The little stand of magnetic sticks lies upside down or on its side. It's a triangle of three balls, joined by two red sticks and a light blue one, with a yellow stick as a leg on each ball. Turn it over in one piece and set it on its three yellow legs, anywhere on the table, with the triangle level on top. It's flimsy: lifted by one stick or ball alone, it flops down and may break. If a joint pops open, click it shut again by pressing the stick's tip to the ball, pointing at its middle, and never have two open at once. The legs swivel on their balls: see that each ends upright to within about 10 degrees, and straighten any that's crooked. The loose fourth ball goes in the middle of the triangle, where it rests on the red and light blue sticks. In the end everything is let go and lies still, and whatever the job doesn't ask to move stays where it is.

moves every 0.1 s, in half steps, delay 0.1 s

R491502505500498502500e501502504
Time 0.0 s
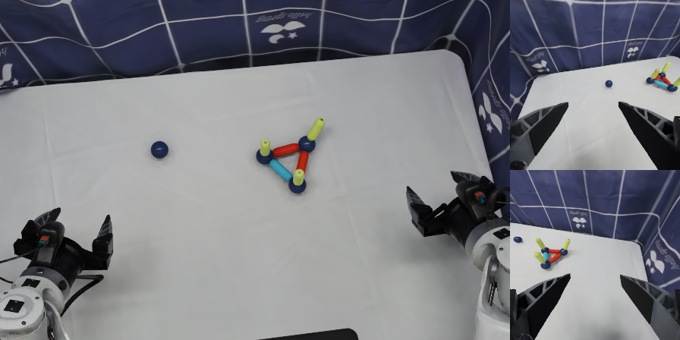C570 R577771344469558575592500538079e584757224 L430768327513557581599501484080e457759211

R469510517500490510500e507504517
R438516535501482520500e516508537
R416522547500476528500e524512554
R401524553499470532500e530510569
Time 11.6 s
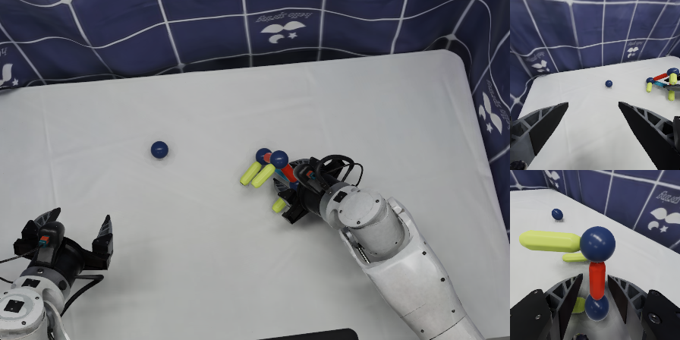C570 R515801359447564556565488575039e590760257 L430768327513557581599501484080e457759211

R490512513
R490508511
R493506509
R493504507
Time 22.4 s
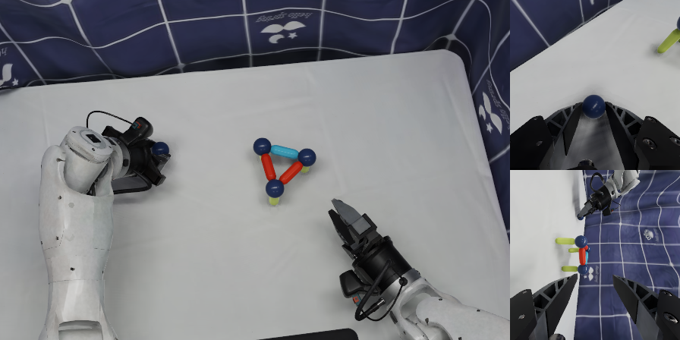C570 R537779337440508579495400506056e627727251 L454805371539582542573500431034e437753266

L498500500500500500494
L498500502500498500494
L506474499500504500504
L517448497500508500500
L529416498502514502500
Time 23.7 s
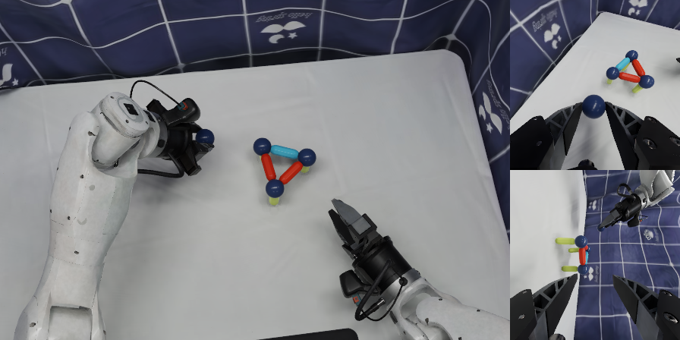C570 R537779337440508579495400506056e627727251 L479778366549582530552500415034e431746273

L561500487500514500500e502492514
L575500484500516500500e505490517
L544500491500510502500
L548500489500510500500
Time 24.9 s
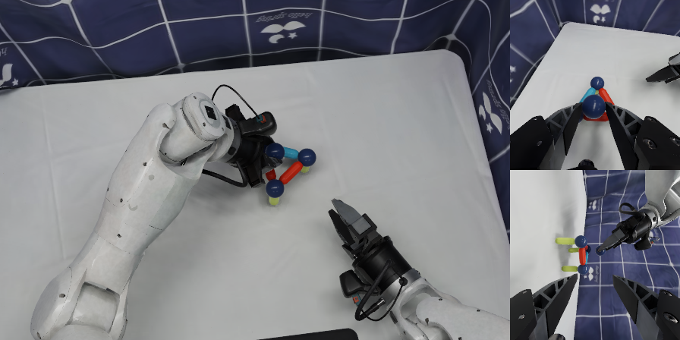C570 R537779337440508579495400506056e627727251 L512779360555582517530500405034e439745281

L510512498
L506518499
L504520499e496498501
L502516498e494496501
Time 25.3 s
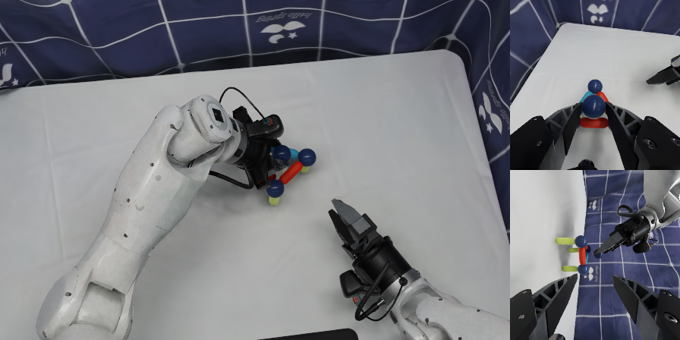C570 R537779337440508579495400506056e627727251 L513781360556581517530500404034e440745282

L498514500
L500512500
L503514496
L505514497
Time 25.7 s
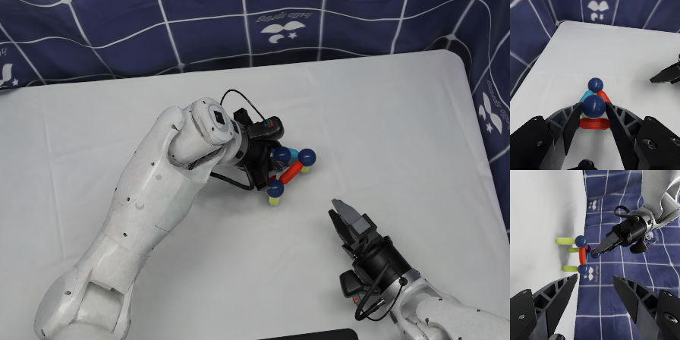C570 R537779337440508579495400506056e627727251 L513783360555582517530500405034e440745282

L503510496
L500506498
L500504498
hold
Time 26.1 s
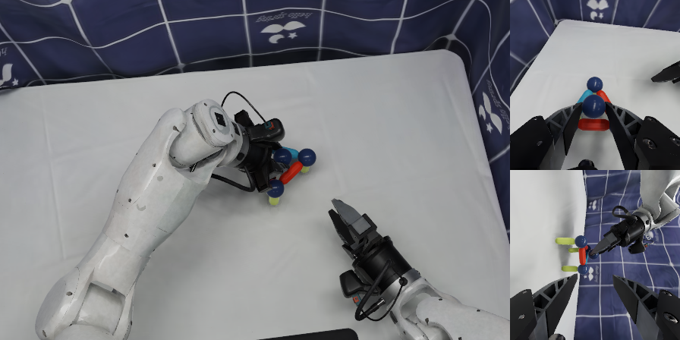C570 R537779337440508580495400506056e627727251 L513785360555582517529500404034e440745281

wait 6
L500508500
L498516500
L498512500500500500514
L500502500500500500511
L502498500500500500506
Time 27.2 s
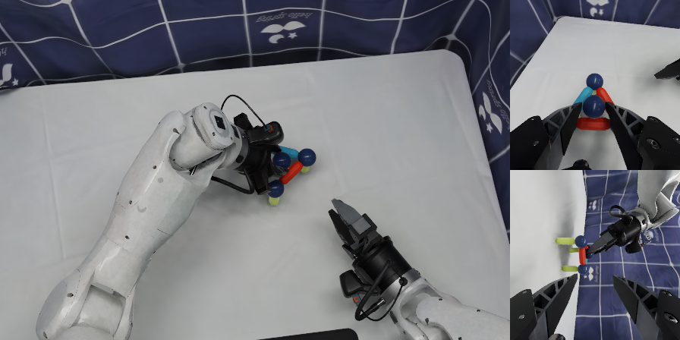C570 R537779337440508580495400506056e627727251 L513787359555582517529500404041e440746281

hold
hold
hold
L488482498
L477466494
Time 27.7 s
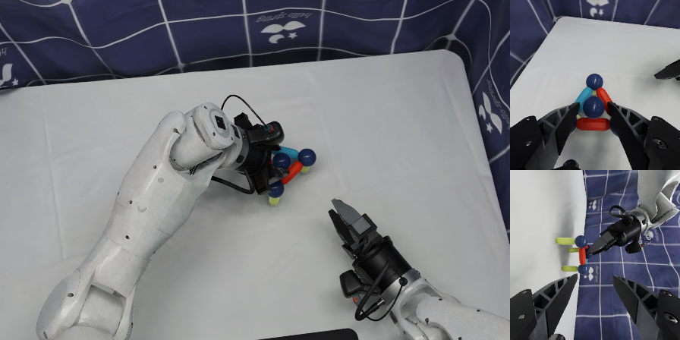C570 R537779337440508580495400506056e627727251 L513787359555582517529500404045e440746281

L463444492
L455432491
L458438495
L466450497
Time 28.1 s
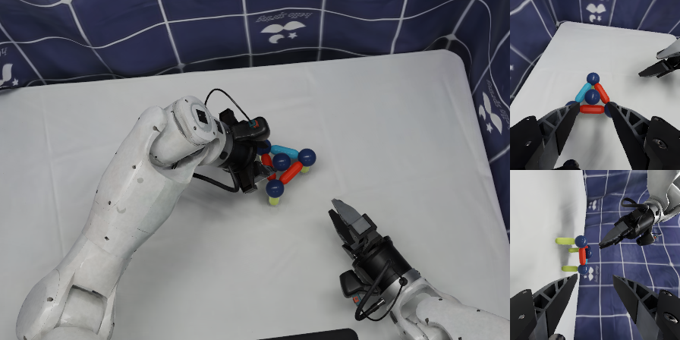C570 R537779337440508580495400506056e627727251 L506776357555582516529499404045e433743280

L482472497e475478504
L491488503e485486504
L496500501
hold
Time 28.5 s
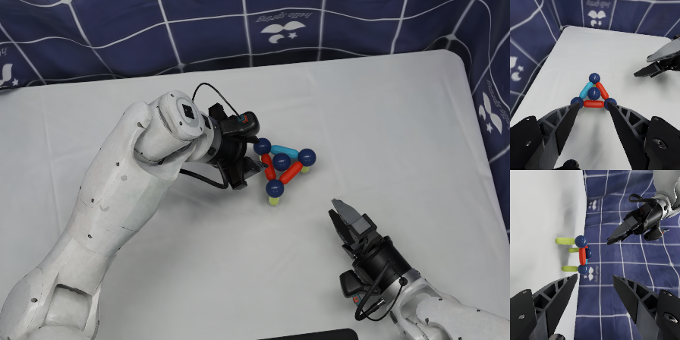C570 R537779337440508580495400506056e627727251 L503771356555582517529500404045e429739280

hold
hold
hold
hold
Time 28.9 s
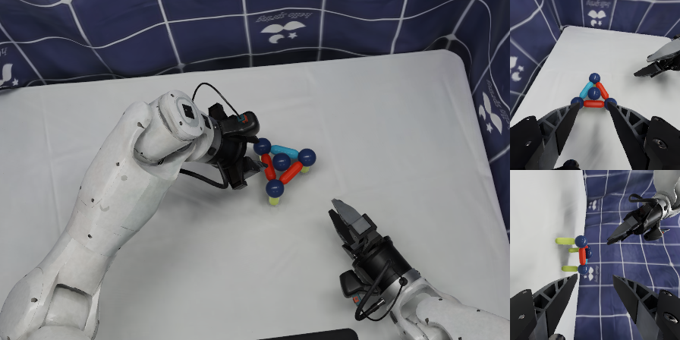C570 R537779337440508580495400506056e627727251 L503771356555582517529500404045e429739280

hold
hold
hold
hold
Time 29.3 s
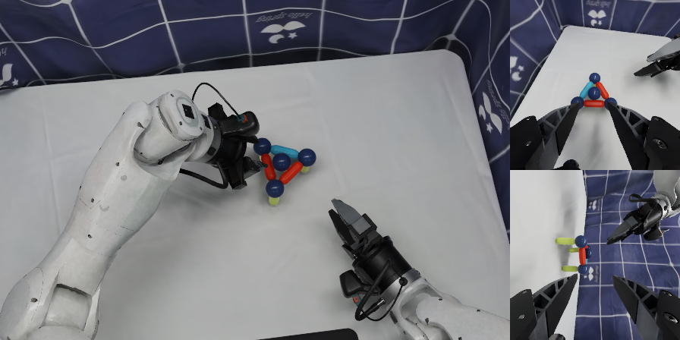C570 R537779337440508580495400506056e627727251 L503771356555582517529500404045e429739280

hold
hold
hold
hold
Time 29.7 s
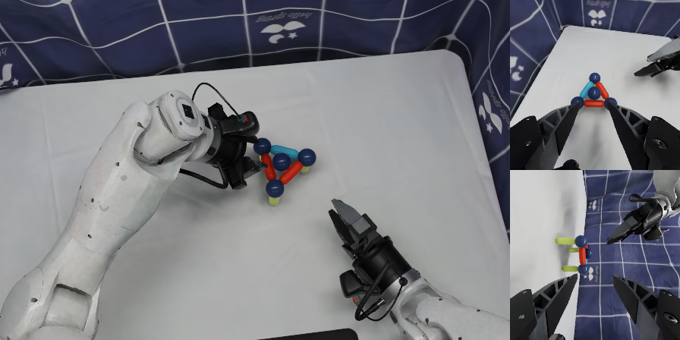C570 R537779337440508580495400506056e627727251 L503771356555582517529500404045e429739280

done
